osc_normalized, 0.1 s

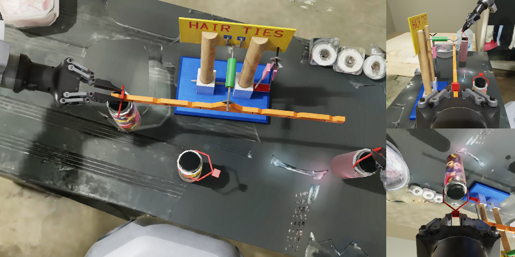R 396 -313 280, 57 39 -72, -55 83 2, 15. L 383 182 265, 14 -90 -41, -99 -16 1, 15. Camera 165 -23 1134, 21 6 -98, 26 -97 0

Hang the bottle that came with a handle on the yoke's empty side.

[0.022, 0.020, 0.003, 0.003, 0.001, 0.126, 1.00, 0.000, 0.000, 0.000, 0.000, 0.000, 0.000, 1.00]
